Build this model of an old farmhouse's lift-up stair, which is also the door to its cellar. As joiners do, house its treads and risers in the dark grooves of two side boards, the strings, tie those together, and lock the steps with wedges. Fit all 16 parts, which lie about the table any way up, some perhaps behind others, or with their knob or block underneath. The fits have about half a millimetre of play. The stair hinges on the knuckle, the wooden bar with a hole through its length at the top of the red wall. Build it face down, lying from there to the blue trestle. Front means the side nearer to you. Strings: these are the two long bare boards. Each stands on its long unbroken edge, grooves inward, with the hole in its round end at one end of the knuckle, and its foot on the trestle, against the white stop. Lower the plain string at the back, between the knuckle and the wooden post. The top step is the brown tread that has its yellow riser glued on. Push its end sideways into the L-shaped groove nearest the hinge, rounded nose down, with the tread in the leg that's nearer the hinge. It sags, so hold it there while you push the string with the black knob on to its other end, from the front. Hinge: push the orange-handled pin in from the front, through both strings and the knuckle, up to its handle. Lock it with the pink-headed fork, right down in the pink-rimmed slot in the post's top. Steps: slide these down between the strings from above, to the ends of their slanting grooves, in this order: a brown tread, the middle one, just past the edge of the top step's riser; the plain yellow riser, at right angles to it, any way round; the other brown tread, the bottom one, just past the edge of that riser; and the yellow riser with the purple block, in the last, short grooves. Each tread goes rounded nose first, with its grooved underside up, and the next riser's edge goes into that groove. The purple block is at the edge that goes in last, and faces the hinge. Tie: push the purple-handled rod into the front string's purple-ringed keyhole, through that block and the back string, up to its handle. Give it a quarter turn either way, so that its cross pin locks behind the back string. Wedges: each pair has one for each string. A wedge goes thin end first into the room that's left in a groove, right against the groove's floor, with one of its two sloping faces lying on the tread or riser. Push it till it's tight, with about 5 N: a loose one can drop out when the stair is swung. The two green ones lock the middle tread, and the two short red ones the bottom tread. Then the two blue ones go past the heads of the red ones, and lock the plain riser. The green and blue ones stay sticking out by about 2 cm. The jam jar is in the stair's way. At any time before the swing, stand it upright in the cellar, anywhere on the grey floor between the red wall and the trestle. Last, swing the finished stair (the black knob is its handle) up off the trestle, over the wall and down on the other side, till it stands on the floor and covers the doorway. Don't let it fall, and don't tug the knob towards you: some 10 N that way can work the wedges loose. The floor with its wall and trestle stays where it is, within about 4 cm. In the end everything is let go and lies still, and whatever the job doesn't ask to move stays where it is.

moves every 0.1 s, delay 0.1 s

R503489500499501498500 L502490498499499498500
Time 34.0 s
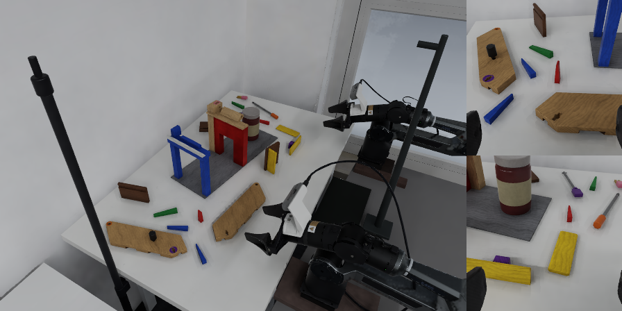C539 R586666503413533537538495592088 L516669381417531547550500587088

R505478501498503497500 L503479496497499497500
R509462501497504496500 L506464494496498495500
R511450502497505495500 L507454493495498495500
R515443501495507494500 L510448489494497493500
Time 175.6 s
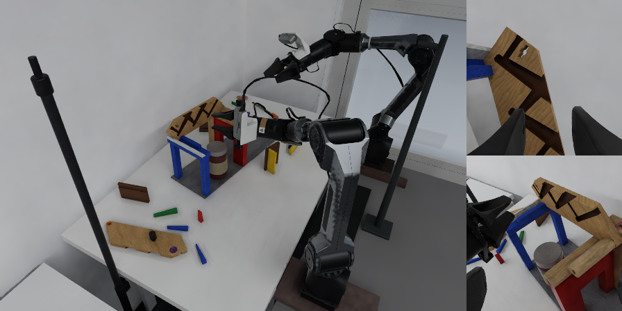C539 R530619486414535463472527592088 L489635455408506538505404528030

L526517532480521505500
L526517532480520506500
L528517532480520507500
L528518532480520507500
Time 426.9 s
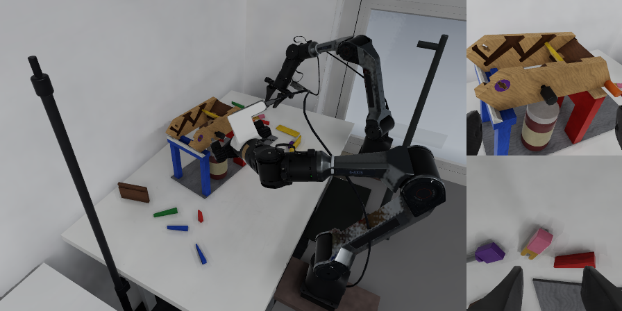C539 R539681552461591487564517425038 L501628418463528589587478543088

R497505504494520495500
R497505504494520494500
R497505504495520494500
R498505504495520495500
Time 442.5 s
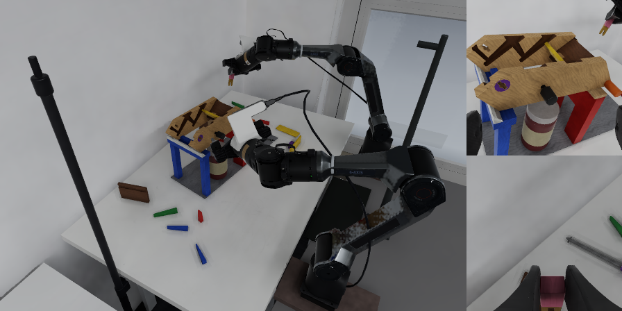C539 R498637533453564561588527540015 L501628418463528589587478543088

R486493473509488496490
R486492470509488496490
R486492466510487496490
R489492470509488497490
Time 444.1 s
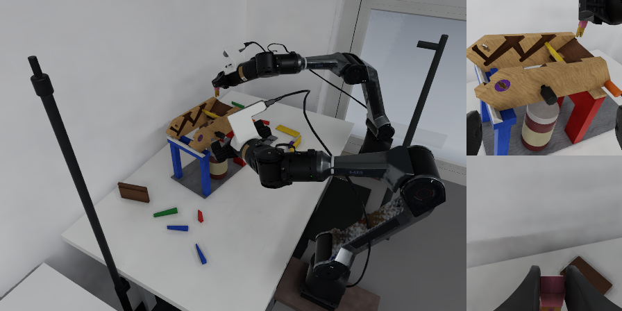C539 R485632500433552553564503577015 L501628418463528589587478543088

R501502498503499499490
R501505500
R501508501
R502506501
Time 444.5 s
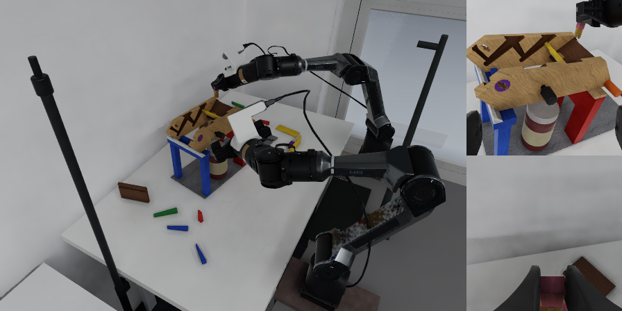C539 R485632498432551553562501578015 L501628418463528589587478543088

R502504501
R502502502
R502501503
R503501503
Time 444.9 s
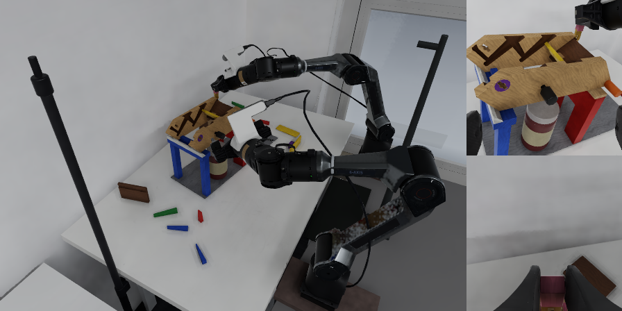C539 R485634498432551553562501578015 L501628418463528589587478543088

R503501502
R503501502
R503501502
R503501502
R503500503
R502500503
R502500502
R502500502
R503500502
R503501503
R503503503
R503504503
R503504503501500499490
R504502503
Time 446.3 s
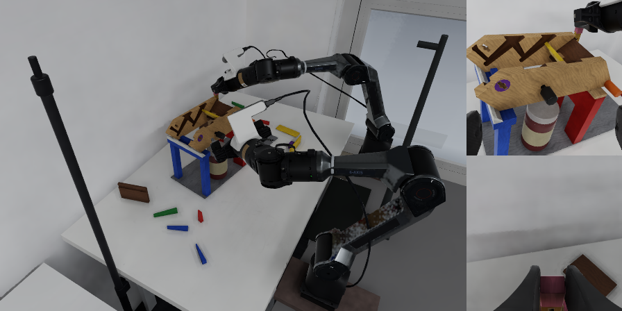C539 R485635498432551553562501578015 L501628418463528589587478543088

R504500503
R504498503
R504496504
R504496504
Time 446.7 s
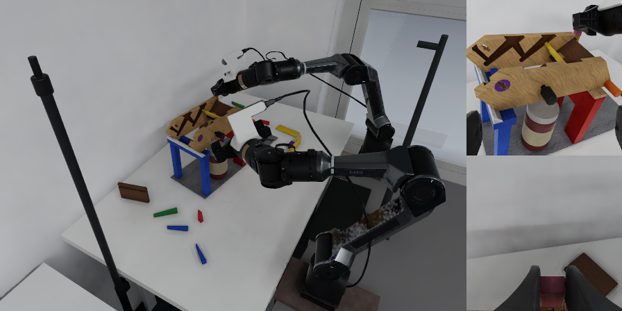C539 R485636497432552552561500579015 L501628418463528589587478543088

R504496504
R504496504
R504496504
R504496503
R504496503
R504496503
R504496503
R504496503
R503497503
R502499503
R502500503
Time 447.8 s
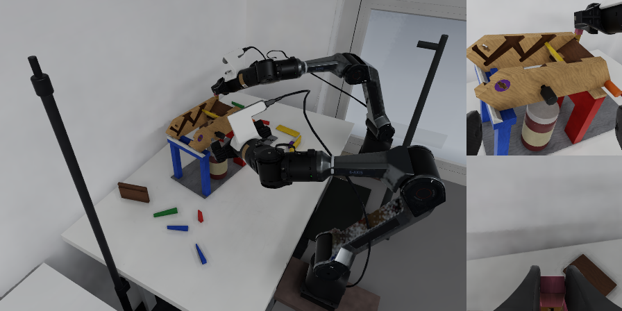C539 R485635498432551552561500579015 L501628418463528589587478543088

R502500503
R502500503
R502500503
R502501502
R502500503
R502500502
R501500502
R501500502
R501500502
R501500502
R501500502
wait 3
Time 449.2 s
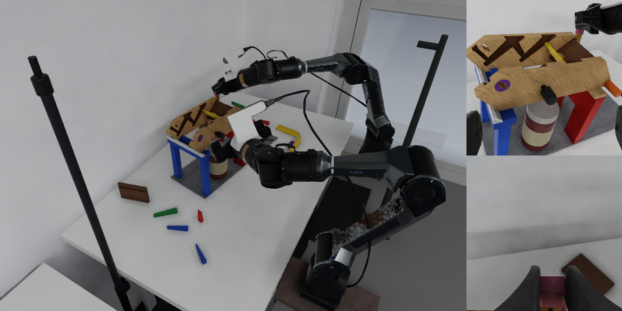C539 R485635498433551553562500578015 L501628418463528589587478543088

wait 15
R499503499
R499506499499500500490
R499505499
R499505499
R498504498
R498503498
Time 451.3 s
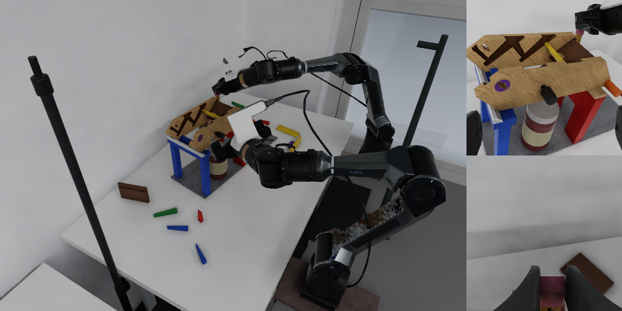C539 R486636498433552553562500578015 L501628418463528589587478543088

R498503499
R499503498
R498504498
R498504498
R498503498
R498504498
R499503498
R498503498
R498504498
R498503498
R498503498
R498504498
R499503498
R498503498
R498504499
R498503498
R498503498
R499504498
R498504498
R498504498
R498503498
R498503498
R499503498
R498504498
R498505498
R497506497
R497506497
R497506497
R497506497
R497506497
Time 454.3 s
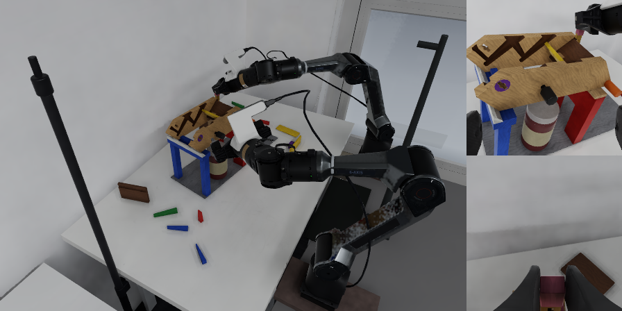C539 R486636498433552553563501578015 L501628418463528589587478543088

R497506497
R497506497
R498505497
R498504497
R498505497
R498504497
R498504497
R498504497
R498504497
R498504497
R498504497
R498504497
R498504497
R498504497
R498504497
R498503498
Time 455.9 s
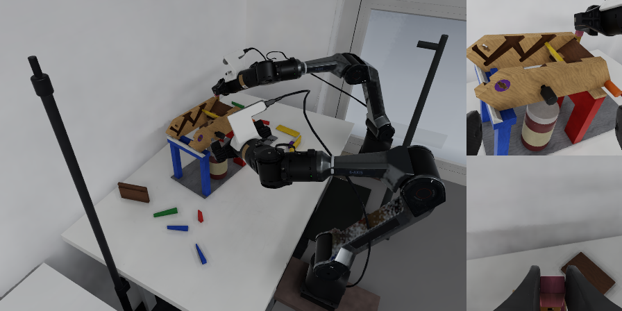C539 R485637498433552553563501578015 L501628418463528589587478543088

R498502498
R499502498
R499502498
R499502498
R499502498
R499502498
R499502498
R499501498
R499501498
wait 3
R500505499
R500509500
R500511500
R500512500
R501511499
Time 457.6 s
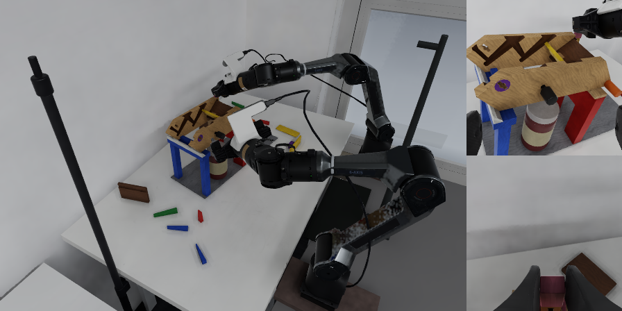C539 R485638499433551554562500578015 L501628418463528589587478543088

R501512499
R501512499
R501511499
R501508499
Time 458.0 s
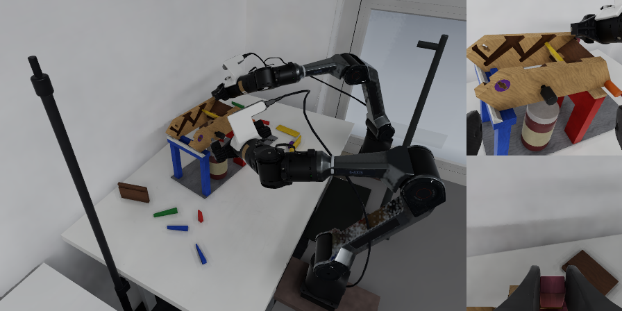C539 R485641499433551553562500578015 L501628418463528589587478543088

R501506499
R501506499
R501505500
R501505499
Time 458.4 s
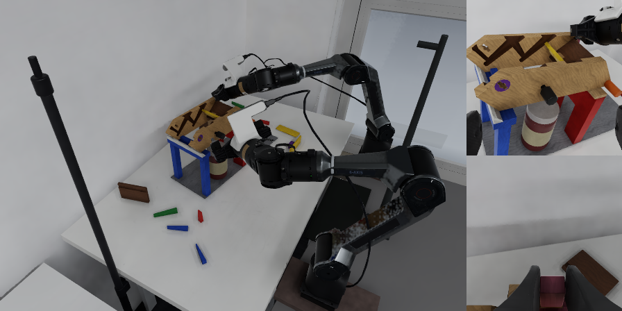C539 R485641498432551554562500578015 L501628418463528589587478543088

R501505499
R501504499
R501504500
R501504500
R501504499
R501504499
R501504499
R501504500
R501504500
R501503500
R501503499
R501502499
R501501500
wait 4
R501501499499500499514
R501501499499500499507
hold
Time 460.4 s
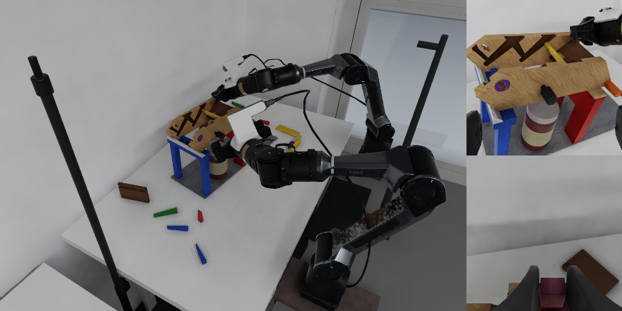C539 R485642499433551554562500578020 L501628418463528589587478543088

hold
hold
hold
hold
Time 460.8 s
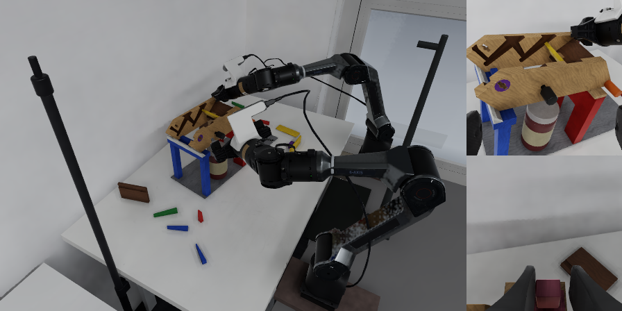C539 R485642499433552553563500578022 L501628418463528589587478543088

R501496498
R503493496
R505491495
R506488494
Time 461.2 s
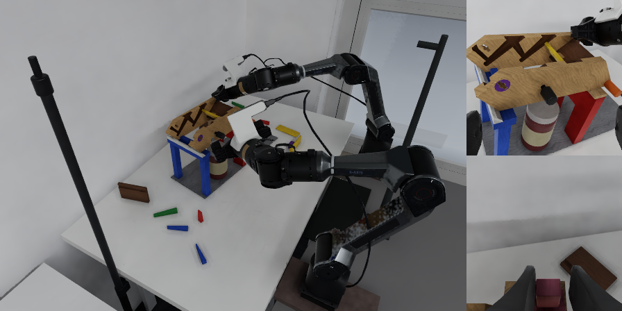C539 R486642499434552553563500578022 L501628418463528589587478543088

R509483492
R511478491
R513475491
R514473492
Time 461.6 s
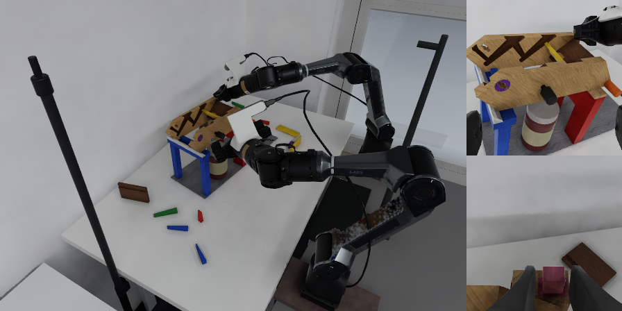C539 R488639495433553552561500579021 L501628418463528589587478543088

R511477498501502502500
R507482503501502502500
R505487506501502502500
R504490507501502502500
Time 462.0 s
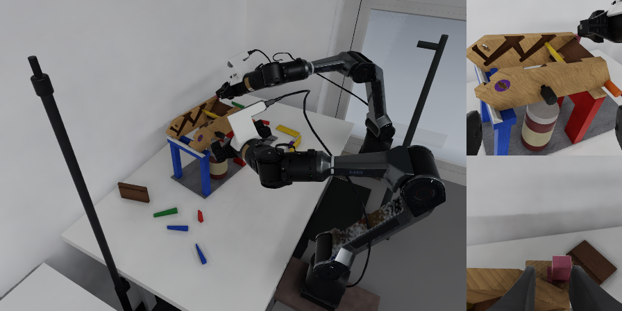C539 R489636492433553551561500580021 L501628418463528589587478543088

R504490508501502502500
R504490508501502502500
R503490507501502502500
R503491507501502502500
R503491507501502502500
R503491507501502502500
R503491507501502502500
R503491507501502502500
R503492507
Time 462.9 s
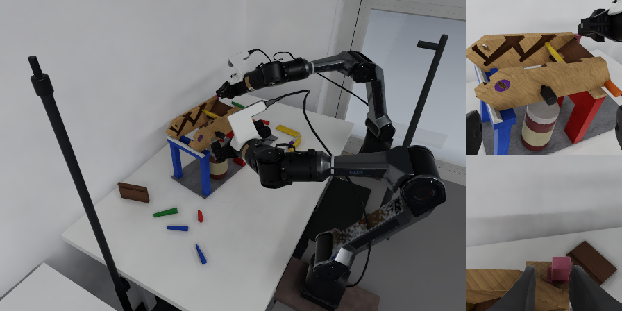C539 R490635492432553551561501579021 L501628418463528589587478543088

R503494506
R502497506
R501500505
R501500505
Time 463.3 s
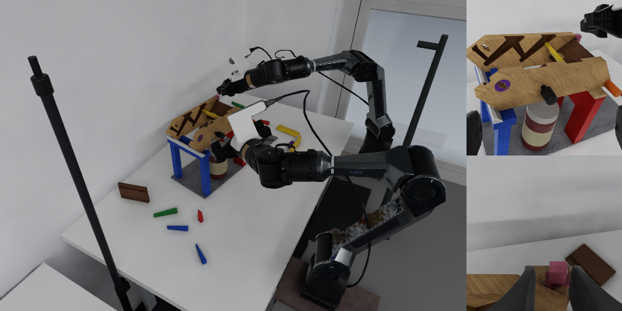C539 R490634492432552552561501579021 L501628418463528589587478543088

R501500505
R501501505
R501501505
R501501505
R501500505
R501500505
R501500504
R501500504
R501500503
R501500503
R500500503
R500500503
R501500503
R501500503
R501500503
R500500503
R499498505497501501479
R497497506493501502479
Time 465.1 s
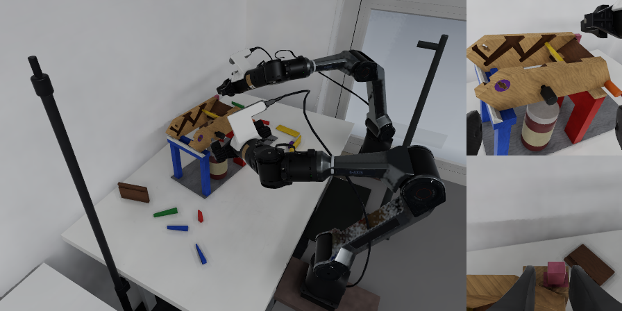C539 R490634493432552552562501579009 L501628418463528589587478543088

R495494508488502504492
R492490506485501506500
R491492503482501507500
R490495501481501507500
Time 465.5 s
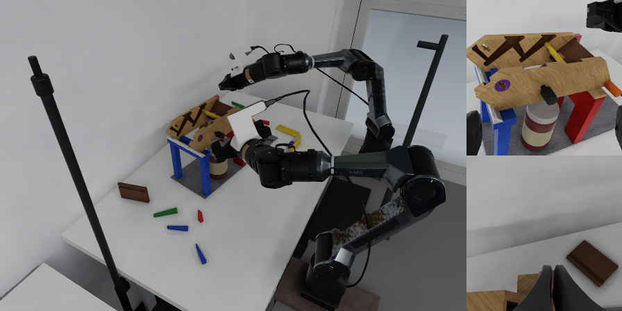C539 R490632496433556549565512575000 L501628418463528589587478543088

R490498499479502507500
R489499498479502508500
R489503497479503508500
R489506496479504507500
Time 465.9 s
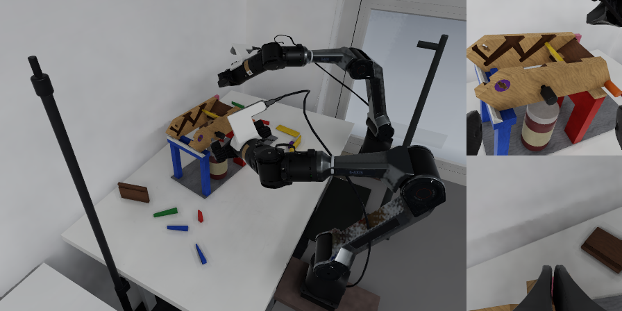C539 R489632498432561542568530567000 L501628418463528589587478543088

R489505494484502506500
R489506494484502505500
R489507494483503505500
R488507494482503506500
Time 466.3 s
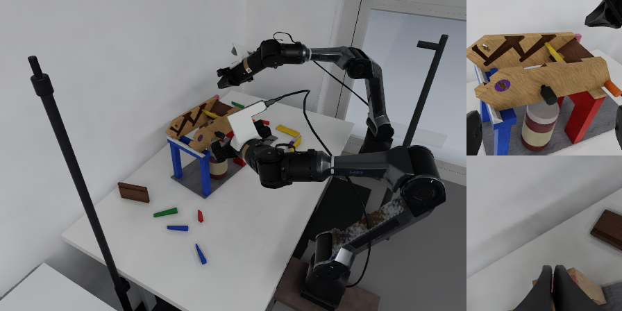C539 R488633499433565535571543555000 L501628418463528589587478543088

R489506494483503506500
R489504493488501505500
R489501493492499505500
R489499492495498505500
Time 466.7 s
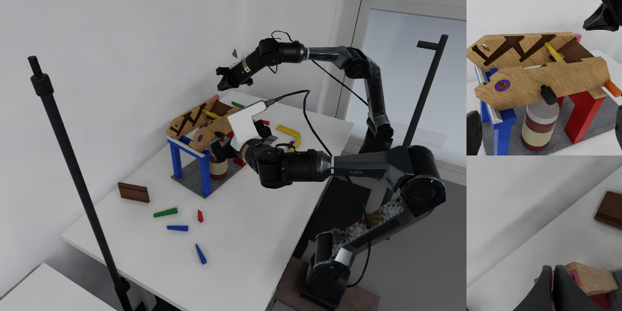C539 R488635499434568531573550546000 L501628418463528589587478543088

R489498493496498504500
R490498493497498504500
R490498493497498504500
R491499493497498504500
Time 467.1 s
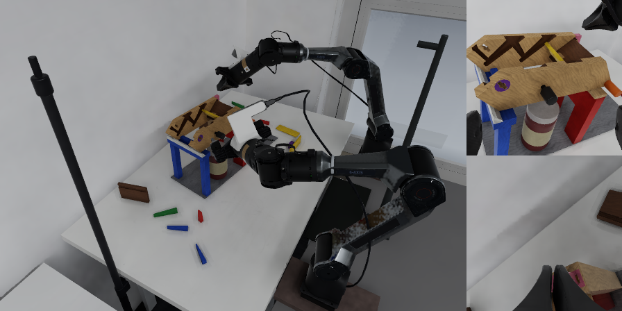C539 R488635499433568531573551545000 L501628418463528589587478543088

R491499493497497504500
R491499493497497503500
R491499493498497503500
R491499493498497503500
R491500493497497503500
R491499493497497503500
R491499493498497503500
R491499493498497503500
R491500493497497503500
R491500493497497503500
R491500493498497503500
R491500493498497503500
R491500493497497503500
R491500493497497503500
R491500493498497503500
R491500493498497503500
R491500493497497503500
R491500493497497503500
R491500493498497503500
R491500493498497503500
R491500493497497503500
R491500493497497503500
R491500493498497503500
R491500493498497503500
R491500493497497503500
R491500493497497503500
R491500493498497503500
R491500493498497503500
R491500493497497503500
R491500493497497503500
R491500493498497503500
R491500493498497503500
R491500493497497503500
R491500493497497503500
R491500493498497503500
R491500493498497503500
R491500493497497503500
R491500493497497503500
R491500493498497503500
R491500493498497503500
R490502496499497503500
R489504498500497503500
R489506498500497503500
R489507497500497503500
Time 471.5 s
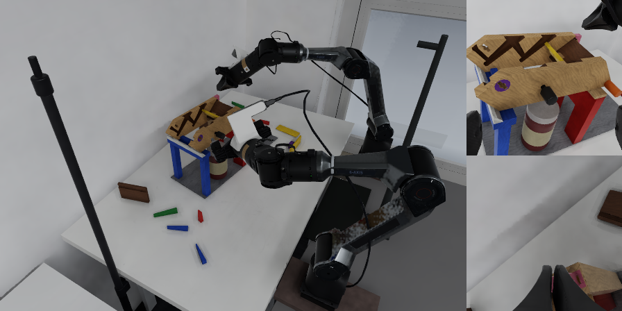C539 R487635499433568531573551545000 L501628418463528589587478543088

R490509496499498503500
R490509496498498503500
R490508495498497503500
R490506494498497503500
